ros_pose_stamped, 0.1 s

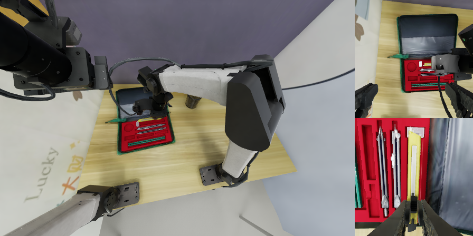R 305 39 70, -1 23 -97, 100 5 0, 7. L 276 178 317, 46 1 -89, 0 -100 0, 81. Camera 53 13 518, 44 -17 -88, -18 -98 9
right_pose: {position: {x: 0.3055, y: 0.0389, z: 0.0695}, orientation: {x: -0.684, y: -0.720, z: -0.080, w: 0.086}}
right_gripper: {position: 0.0074}
left_pose: {position: {x: 0.2758, y: 0.1781, z: 0.3172}, orientation: {x: -0.972, y: -0.002, z: -0.235, w: 0.003}}
left_gripper: {position: 0.0812}

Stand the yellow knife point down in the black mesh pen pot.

right_pose: {position: {x: 0.3086, y: 0.0298, z: 0.0822}, orientation: {x: -0.683, y: -0.724, z: -0.066, w: 0.068}}
right_gripper: {position: 0.0017}
